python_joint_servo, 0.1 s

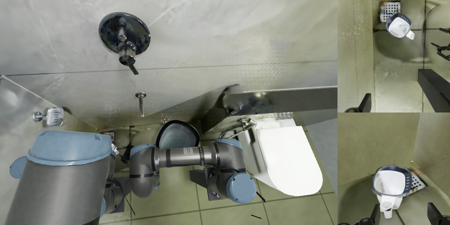R joints -2 -189 -88 59 69 13, 253 322 249, 39 72 -57, 89 -45 4, 67. L joints -7 -75 -161 -34 90 83, 157 494 600, 0 0 -100, 1 -100 0, 87. Camera 121 26 1457, 34 -9 -94, -9 -99 6
right.servo_j([-0.036, -3.305, -1.528, 1.027, 1.199, 0.226])
right.gripper.move(0.067)
left.servo_j([-0.118, -1.307, -2.805, -0.597, 1.570, 1.441])
left.gripper.move(0.087)

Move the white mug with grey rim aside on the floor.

right.servo_j([-0.010, -3.364, -1.448, 1.002, 1.156, 0.262])
right.gripper.move(0.066)
